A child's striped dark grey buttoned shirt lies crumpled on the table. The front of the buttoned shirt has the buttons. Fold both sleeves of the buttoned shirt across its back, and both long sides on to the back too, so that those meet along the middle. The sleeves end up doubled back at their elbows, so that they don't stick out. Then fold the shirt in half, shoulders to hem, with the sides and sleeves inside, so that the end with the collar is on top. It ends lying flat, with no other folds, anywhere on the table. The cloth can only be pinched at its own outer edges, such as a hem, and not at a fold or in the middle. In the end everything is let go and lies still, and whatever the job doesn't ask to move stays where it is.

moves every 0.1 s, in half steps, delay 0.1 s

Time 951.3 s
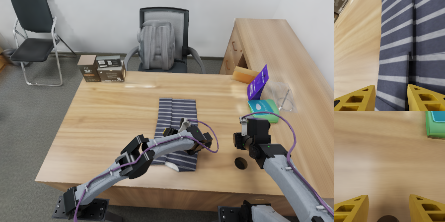C555 R581675342516578561598482497037 L497694358451554568573569498029

L526454477514500483500
L497448470491498487500
L465450467467498493500
R458514500494504505500 L429456471444498501500
R414528500491508507500 L413466474430502507500
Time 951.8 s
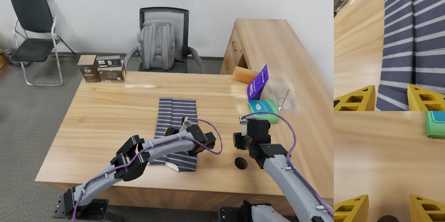C555 R580675342516578561598482497037 L498683353457562566580560495029

R379540500489512507500 L407480475420510508500
R379546496490520505500 L407490469414516506500
R391542497494528501500 L412494460410524503500
R397540498500530498500 L417492456407530497500
R397538498506528495500 L417492450405536491500
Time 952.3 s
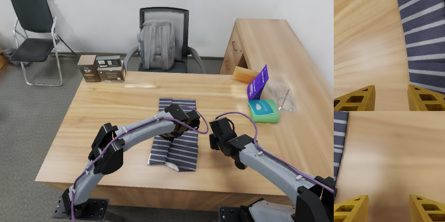C555 R551684343514583554599485499037 L482676351463585537580550467029

R399540496512526495500 L419492448406540483500
R413536496513524493500 L418494446411544472500
R428530499516522494500 L422494443418548462500
R466514501514518495500 L426496441419548454500
R496504498510514495500 L436494446422548445500
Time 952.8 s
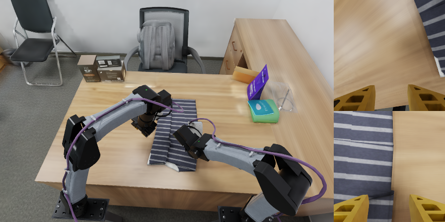C555 R529692343519580557598484491037 L464672346481598501576515437029

R514500499508512495500 L443498447432548438500
R514500499503508494500 L442502441437546432500
R512502497503504494500 L442500437448542425500
R512502495501504494500 L448494445460538416500
R511506493499502492500 L453494448471532412500
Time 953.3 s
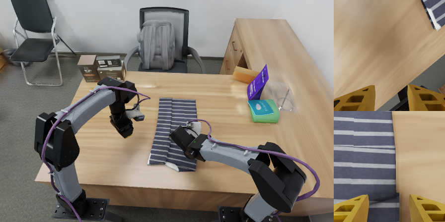C555 R530691344521578559598485485037 L447673340512595471560470426029

R509506493497500494500 L457496454479526408500
R505508493 L460498458497522408500
R505506493 L462498465513516406500
R505506493 L463496473533510406500
R503506494 L465496487549506407500
